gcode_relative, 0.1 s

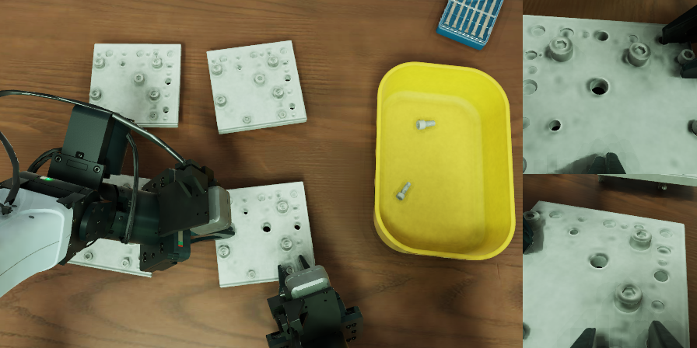R 234 -47 45, 87 29 -39, 32 -95 3, 23. L 280 38 48, -2 -80 -60, -99 -6 11, 0. Camera 142 4 712, 30 -2 -95, 0 -100 2

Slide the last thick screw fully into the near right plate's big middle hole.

T1 G91 G1 X1.4 Y2.1 Z8.1 A1.7 B-0.8 C0.0 S24.1
T2 G91 G1 X-0.1 Y0.6 Z0.0
